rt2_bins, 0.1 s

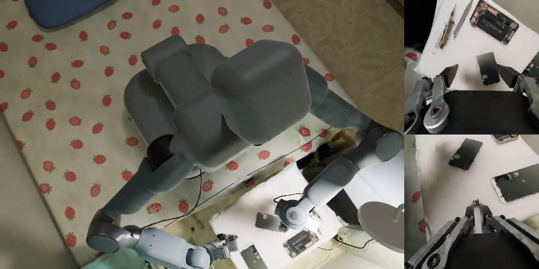R 377 -168 252, 18 56 -81, 95 -31 0, 13. L 413 72 342, 22 13 -97, 49 -87 0, 84. Camera 124 -184 1516, -19 12 -98, 54 84 0

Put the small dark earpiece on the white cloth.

0 128 128 128 128 128 128 255 128 128 128 128 128 128 42
